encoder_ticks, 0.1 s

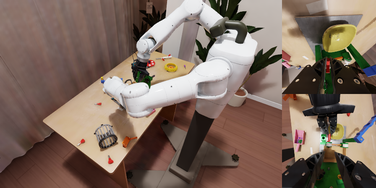R joints 27 -87 -51 -83 98 31 22, 460 46 157, 13 24 -96, 98 -16 9, 30. L joints 12 -42 17 -76 145 10 44, 475 120 85, 10 -64 -76, 96 -14 24, 10. Camera -54 745 856, 41 -59 -69, -82 -57 0
2355,1063,1472,1102,3166,2397,2295,30,2188,1571,2239,1187,3698,2157,2554,10

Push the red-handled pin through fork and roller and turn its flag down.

2355,1063,1472,1102,3166,2397,2295,29,2208,1628,2244,1105,3778,2191,2419,0
